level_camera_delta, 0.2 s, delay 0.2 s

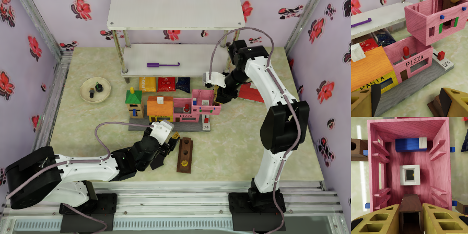R 160 777 526, -41 91 0, 4 2 100, 20. L -25 804 400, 48 34 81, 84 10 -53, 60. Camera 952, 0 87 49, 100 0 0

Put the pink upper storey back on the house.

R456502518502498501480 L500500500500500500501
